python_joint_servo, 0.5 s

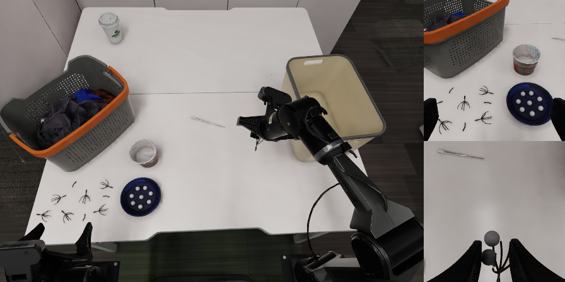R joints 23 90 -83 -2 66 34, 346 -165 268, 33 14 -93, -17 -96 -21, 23. L joints 1 -1 -28 -1 63 3, 104 305 268, 88 0 -47, -1 -100 -2, 100. Camera -2 -2 866, 48 -5 -88, -3 -100 3
right.servo_j([0.397, 1.577, -1.448, -0.035, 1.155, 0.594])
right.gripper.move(0.023)
left.servo_j([0.021, -0.023, -0.493, -0.026, 1.098, 0.054])
left.gripper.move(0.100)

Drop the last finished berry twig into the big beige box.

right.servo_j([-0.025, 1.683, -1.604, -0.044, 1.146, 0.472])
right.gripper.move(0.019)
